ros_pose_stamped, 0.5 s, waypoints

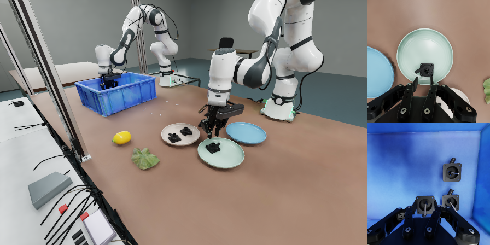R 567 -548 54, 1 0 -100, 100 8 1, 54. L 545 390 72, 1 -3 -100, 95 -32 2, 40. Camera 1082 696 479, -64 -59 -49, -67 74 0
right_pose: {position: {x: 0.5669, y: -0.5477, z: 0.0540}, orientation: {x: 0.677, y: 0.736, z: 0.004, w: 0.006}}
right_gripper: {position: 0.0539}
left_pose: {position: {x: 0.5452, y: 0.3899, z: 0.0724}, orientation: {x: 0.813, y: 0.582, z: -0.006, w: 0.013}}
left_gripper: {position: 0.0397}

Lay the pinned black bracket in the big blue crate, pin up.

right_pose: {position: {x: 0.5706, y: -0.5555, z: 0.0352}, orientation: {x: 0.680, y: 0.733, z: -0.001, w: 0.001}}
right_gripper: {position: 0.0137}
left_pose: {position: {x: 0.5494, y: 0.3916, z: 0.0626}, orientation: {x: 0.821, y: 0.571, z: -0.001, w: -0.002}}
left_gripper: {position: 0.0396}
